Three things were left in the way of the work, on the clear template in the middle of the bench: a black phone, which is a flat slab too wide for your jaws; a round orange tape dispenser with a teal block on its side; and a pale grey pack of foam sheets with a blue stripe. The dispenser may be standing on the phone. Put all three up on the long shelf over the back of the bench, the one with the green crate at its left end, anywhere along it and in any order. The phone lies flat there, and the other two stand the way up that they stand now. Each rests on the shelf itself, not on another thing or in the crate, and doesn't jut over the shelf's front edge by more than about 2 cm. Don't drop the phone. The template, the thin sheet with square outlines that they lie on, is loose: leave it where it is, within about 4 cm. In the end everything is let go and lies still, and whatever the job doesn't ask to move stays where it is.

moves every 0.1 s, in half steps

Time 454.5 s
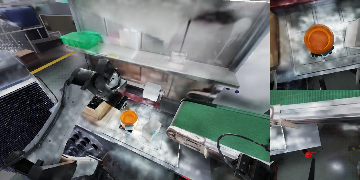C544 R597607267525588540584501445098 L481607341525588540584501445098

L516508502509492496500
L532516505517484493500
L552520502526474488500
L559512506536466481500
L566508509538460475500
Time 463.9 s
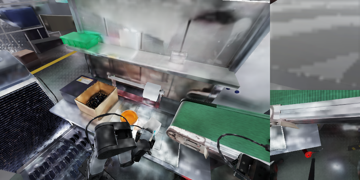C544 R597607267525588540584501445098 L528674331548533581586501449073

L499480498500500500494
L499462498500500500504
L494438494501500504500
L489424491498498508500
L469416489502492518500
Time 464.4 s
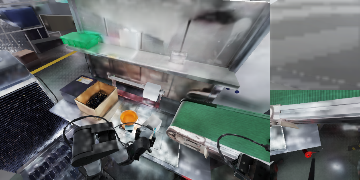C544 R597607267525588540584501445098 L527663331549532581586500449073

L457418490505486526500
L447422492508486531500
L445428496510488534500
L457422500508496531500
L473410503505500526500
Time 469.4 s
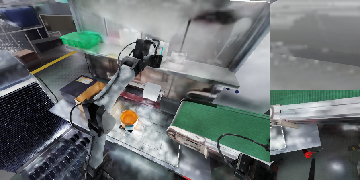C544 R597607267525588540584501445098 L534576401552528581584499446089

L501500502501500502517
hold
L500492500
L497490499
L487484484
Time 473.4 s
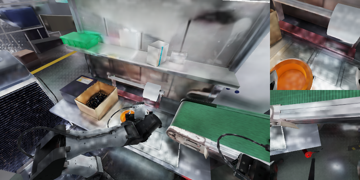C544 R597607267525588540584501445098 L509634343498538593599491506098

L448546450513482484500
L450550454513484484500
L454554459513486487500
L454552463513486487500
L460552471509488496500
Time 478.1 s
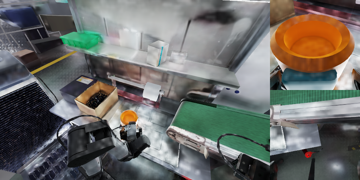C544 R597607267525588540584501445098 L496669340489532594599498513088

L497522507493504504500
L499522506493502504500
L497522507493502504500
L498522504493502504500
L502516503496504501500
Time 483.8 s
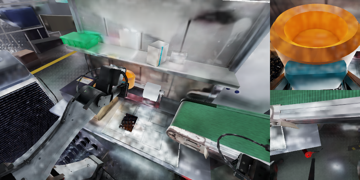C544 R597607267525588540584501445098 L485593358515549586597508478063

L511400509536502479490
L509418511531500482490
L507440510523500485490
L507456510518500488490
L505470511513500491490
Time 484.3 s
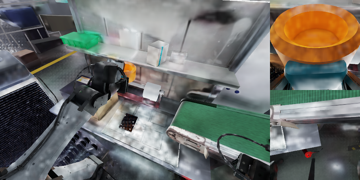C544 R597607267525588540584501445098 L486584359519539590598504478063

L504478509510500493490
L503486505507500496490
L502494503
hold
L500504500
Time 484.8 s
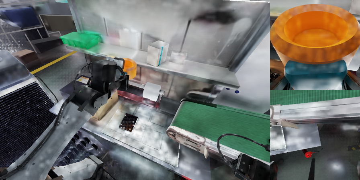C544 R597607267525588540584501445098 L487581360520534592598502478063

L500506500
L499506498
L499508498
L500508500
L500508500
L500508500
L500508500
L490466521503502498490
L481424541511504495490
L477394570517504493490
L480380590520504494490
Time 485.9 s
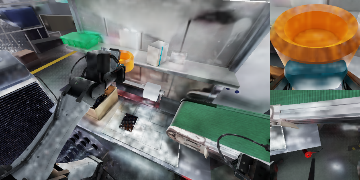C544 R597607267525588540584501445098 L483573365520530593598500479063

L498414592515508497490
L514448594510510501490
L522478588504512502490
L528496589499512503490
L528498589499510503490
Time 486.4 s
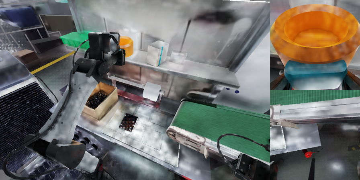C544 R597607267525588540584501445098 L483563386522525594598499478063

L525498582502510503490
L529506577501510504490
L528516575499508503490
L523512561499508503490
L525524556495506503490
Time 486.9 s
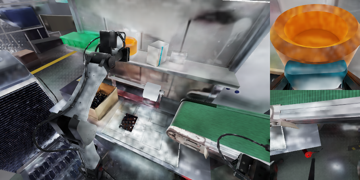C544 R597607267525588540584501445098 L489568401525528593597499475063

L522526548493506504490
L518522538495504503490
L515528531492504505490
L513530523491504504490
L512528521491504504490
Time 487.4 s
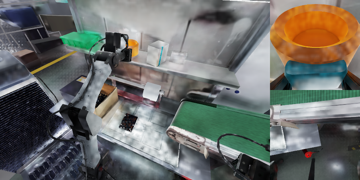C544 R597607267525588540584501445098 L491573408524532591597499474063

L509526518492504505490
L511522517493504504490
L510518515493504504490
L509516513495504503490
L507512514497504502490
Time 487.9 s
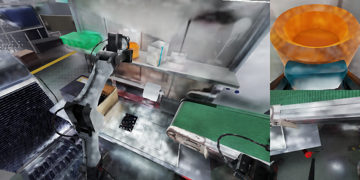C544 R597607267525588540584501445098 L492577410524536590597499474063

L508512516
L510508515
L510506512
L507504507
L505502504
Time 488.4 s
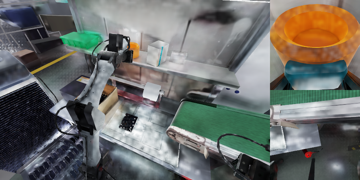C544 R597607267525588540584501445098 L492577412524536590597499474063

L505504504
L507504503
L505504504
L504504502
L501504502
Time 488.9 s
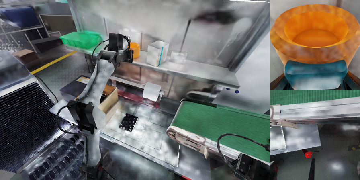C544 R597607267525588540584501445098 L493577413526537590596500473063

hold
hold
R500500500500500500474 L500502500498500501537
R500500500500500500474 L502502499498500501537
R500500500500500500486 L500506500498500501530
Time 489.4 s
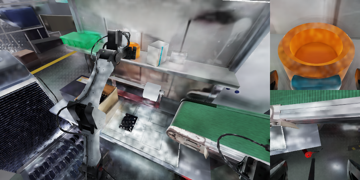C544 R597607267525588540584501445073 L493569413527527592596500472097

L499554498482500505500
L497578499474500508500
L499572496474500508500
L498558494478500507500
R484508513500492493500 L492536477483500504500
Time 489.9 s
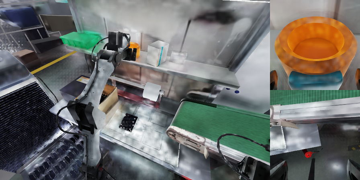C544 R597607267525588540584501445073 L493574413526533591596500472098

R468518524500486486500 L487522463486500504500
R450530537502478474500 L483512434485502503500
R449528546507476467500 L478490412487502502500
R470514539509484470500 L479480418491502501500
R482512545514484470500 L479492421489502502500
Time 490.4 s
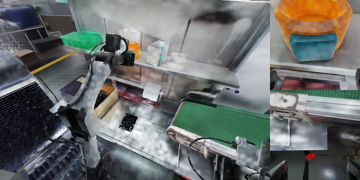C544 R585615274527586544592491462073 L490578401526542587596499471098

R484516551514484470500 L480522422482500505500
R479520548513482472500 L483540434477500505500
R476518551515480471500 L487552439476500507500
R480516556518478469500 L489560443476500507500
R481514551515478471500 L490560449478500507500
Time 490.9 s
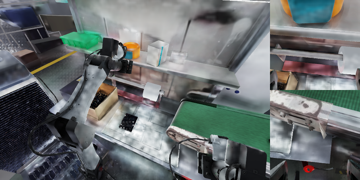C544 R578622281530581551595481475073 L487585391525554581596499471098

R482512553515478471500 L496562457478500507500
R480510554516478470500 L502566463478500507500
R475514553516476470500 L506570465477500508500
R472514552516476470500 L504578466475500509500
R474510551516476470500 L504578469475500509500
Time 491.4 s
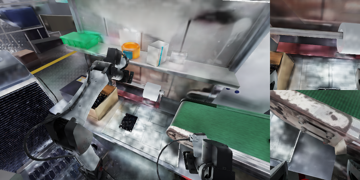C544 R571630289530575559595469491073 L488601384524567570595499469098

R471508550517476472500 L502580470475500509500
R468510550517478472500 L502578470473498510500
R464512547516478470500 L503582472472498511500
R461512547516476470500 L504588473470498513500
R478504536513486477500 L501570483476498511500
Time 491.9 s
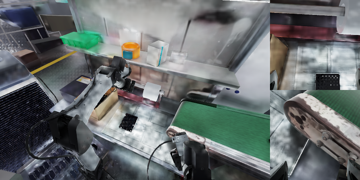C544 R561637296528567569589454508073 L490616378521580557594499466098

R477504534513486477500 L502580484473496510500
R470506534515484476500 L503588483470496513500
R458518535513480472500 L505602478466498513500
R452520532512480471500 L506612477461498516500
R450516533515480468500 L505612475461498516500
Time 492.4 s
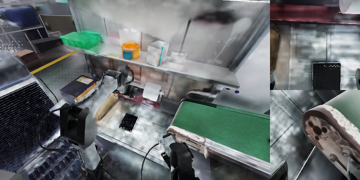C544 R553643300526561575579442519073 L491632376517589542594499465098

R449508531517480472500 L506602477462496515500
R447508528519480471500 L507602478462496515500
R440506525521482470500 L508602483461496516500
R443506523519484471500 L508592487465498516500
R438506519521484470500 L513584494468498514500
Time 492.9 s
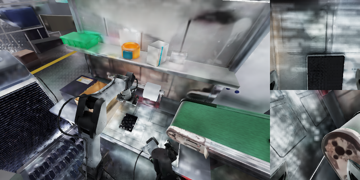C544 R539650303522553582564429529073 L494652374509597520593499464098

R436504516522484471500 L516574499473498513500
R438502512521484474500 L516562502476498511500
R437502510521484474500 L516562499479498512500
R434502510523486473500 L513560498479498512500
R432504506521486474500 L513558498481498510500
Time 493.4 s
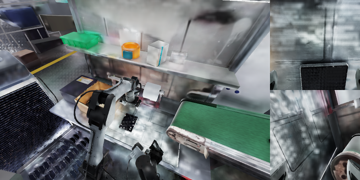C544 R524656304517544588545417533073 L498664376505599510593499462098

R431508505522486476500 L512552500484498508500
R431508505522486476500 L509546496487498509500
R431510505523486477500 L508538497488498508500
R431514505521486477500 L506524498490498507500
R432516506520486480500 L501516494492496505500
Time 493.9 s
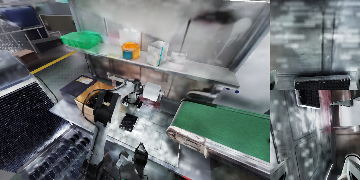C544 R509664303510537593524409533073 L500671378503600505592499461098

R443510509520488482500 L496510491493496507500
R442514514519488485500 L497508488493496507500
R443510519520488487500 L495508489492496505500
R452504517519490492500 L497508488492496505500
R461504514517492493500 L495508489492496505500
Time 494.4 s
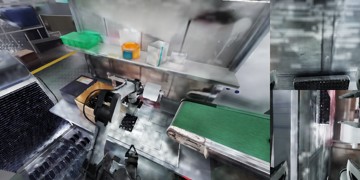C544 R499673304504532595508405532073 L501671378503600504593499462098

R468502514514494496500 L496508491493498504500
R468508514513494494500 L496506493
R472508511511494495500
R479502509511496498500
R483498507509496499500
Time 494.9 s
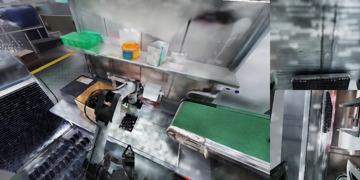C544 R495677306502529596502404529073 L500672376501600501593499463098

R483498507507496500500
R480502506507496500500
R480508506506496498500
R479510504504494499500
R481508503504494499500
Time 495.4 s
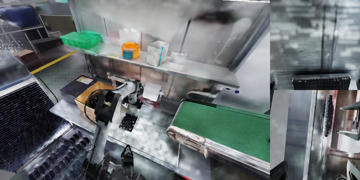C544 R494679307501528596499404528073 L500672376501600501593500463098

R483502504506496501500
R487498502506496501500
R487496502
R488496500
R490498499
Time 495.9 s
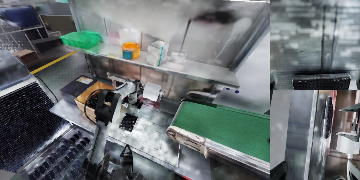C544 R493679307500526596498404526073 L500672376501600501593500463098

R489498498
R490498499
R493498500
hold
hold
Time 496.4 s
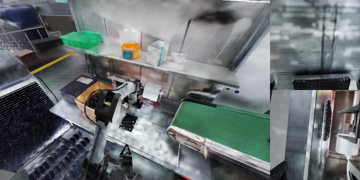C544 R492679307499525597499403525073 L500672376501600501593500463098

hold
L502512496498500501465
L503524493497498502465
L502536484493498504481
L501548476489496505500
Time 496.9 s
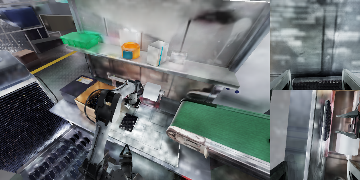C544 R492679307499525597499403525073 L500674376501600501593500463064

L498548468487496506500
L499542465487498506500
L496530464491498504500
L493522464492496503500
L487514463494492502500
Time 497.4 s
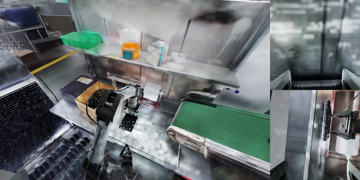C544 R492679307499525597499403525073 L499681371497600495593501464064

L484502465497486499500
L482496462499480498500
L475496454497476499500
L475496452496474501500
L475494452496472501500
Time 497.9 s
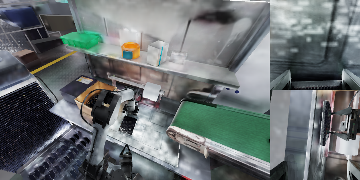C544 R492679307499525597499403525073 L496682365498600496596501471064

L475494452494472499500
L474494450494472499500
L474494450494472499500
L476494449497472499500
L479494449497472499500
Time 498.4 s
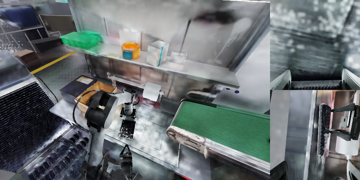C544 R492679307499525597499403525073 L492682358498600495599501485064

L480494448497472499500
L486494449497476499500
L488494448497480499500
L491494446496486498500
L495494446496492498500
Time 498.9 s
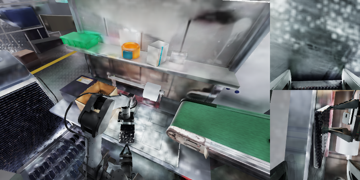C544 R492679307499525597499403525073 L489682350499600495600501498064

L501494444496494498500
L504494445
L503494457
L501494461
L500494464
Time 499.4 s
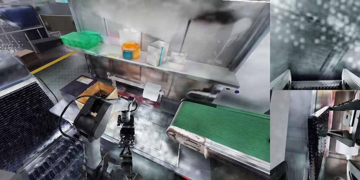C544 R492679307499525597499403525073 L489682343499600495600501499064

L501494461
L502494463
L501494466
L501494466
L500494464
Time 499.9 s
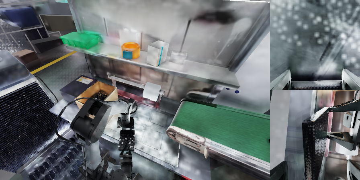C544 R492679307499525597499403525073 L489682339499600495600501499064

L501494468
L502494474
L501494480
L501494480
L500494481
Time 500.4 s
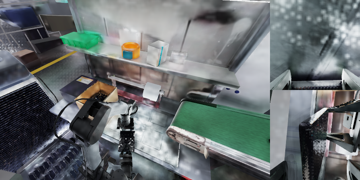C544 R492679307499525597499403525073 L489682338499600495600501500064

L500494481
L502494484
L502496489
L501498490
L498498494
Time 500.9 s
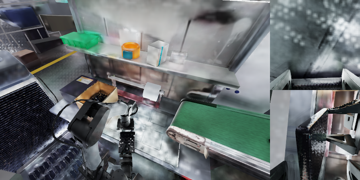C544 R492679307499525597499403525073 L489681336500600495600500500064

L498500497
hold
hold
hold
R499502503498500501460 L499480503
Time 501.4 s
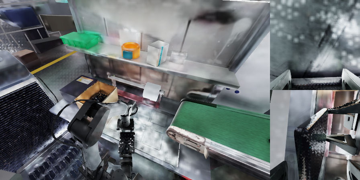C544 R492679307499525597499403525073 L489681336500600494600500500064

R500502507498500501460 L499460506
R500500507500500500460 L497432514503502501500
R498500504500500500466 L497410524509504499500
R498498504500500500476 L498428523509504499500
R500508500498500497485 L487430523518510498500
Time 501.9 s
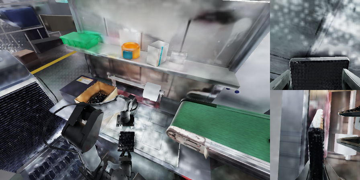C544 R491677308499523597501403523014 L490670337501600495600499500064

R504514495494500494486 L476430525524512496500
R504516495494500494486 L477444527522512497500
R505504497495500492490 L474436534531514499500
R506490498496500491490 L470432539535518499500
R506490498496500491490 L475446535532514501500
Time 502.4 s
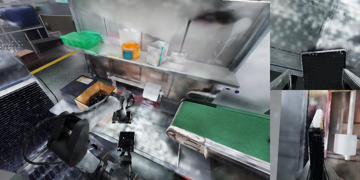C544 R491676309499523597501403523014 L485657338505599509600495493064

R512476500496498486490 L470434539538516499500
R516466499497498481490 L469430540540518500500
R530444502496498476490 L464420543545520499500
R541428504496500476490 L462410544549522499500
R554398517503502483490 L466410544550524500500
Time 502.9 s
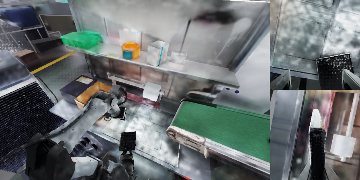C544 R495671308499530596489405529013 L479643341511595530598494483064

R559368531514506496490 L469408547552524499500
R552360540521506503490 L479420545546520501500
R546368541523506506490 L487430542540518500500
R541382540522506507490 L494438542535516499500
R540386546522506507490 L498452540528512499500
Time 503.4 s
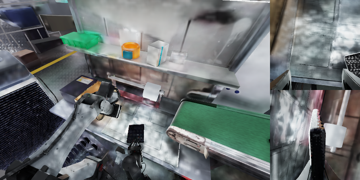C544 R505657314504528596487405528013 L474633343514588545596498474064

R540376553525508510490 L504460538523508499500
R540364557529508512490 L507464536521506498500
R524378544529506512490 L507466536519504497500
R527378542530506509490 L507466536519504497500
R533376543530506509490 L507466536519504497500
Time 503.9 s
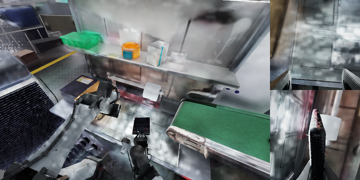C544 R513649321508526596488404527013 L474632344515587547596499471064

R545366550530508509490 L505470533518502498500
R538370540531508511490 L504478524513500498500
R538364535533508510490 L503490515506500498500
R538364532532506508490 L500496507
R549358537532508508490
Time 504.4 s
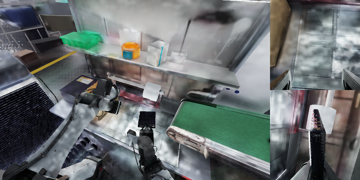C544 R522640328513525596490404526013 L474628348517583554595500470064

R559346535534510509490
R541360523533508507490 L501506497
R540360517533506507490 L501506497
R542360516532506505490 L501504497
R553348515532506505490 L501504497
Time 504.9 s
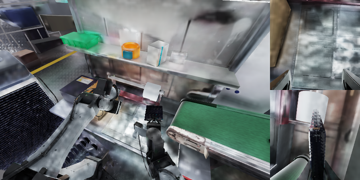C544 R530632332516523596491403524013 L474628348517583554595500470064

R544356512532508505490 L501504497
R545350506535508506490
R543352503534506504490
R554346498531506504490
R544356497531506504490
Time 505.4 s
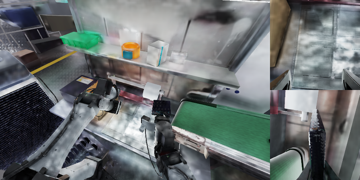C544 R541621334521521595493403523013 L474628348517583553595500470064

R546346494534506504490
R542348491533506502490
R550342489531506504490
R542354487533506502490
R544348483533504502490
